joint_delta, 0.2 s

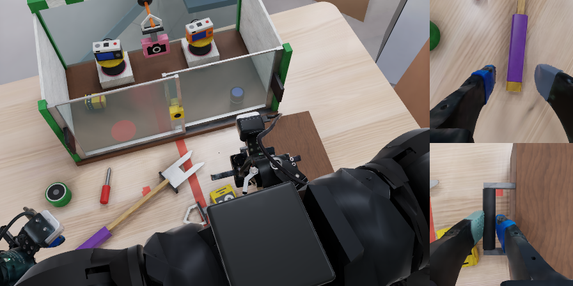R joints -12 7 -19 101 3 -28 -53, 251 -110 76, 52 -6 -85, -11 -99 0, 12. L joints 2 -65 38 72 -17 -39 -14, 206 260 61, 30 -53 -79, -88 -48 -1, 37. Camera -51 66 787, 45 -16 -88, -34 -94 0

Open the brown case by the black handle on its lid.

R500500500500500500500488 L440481584471514499453501
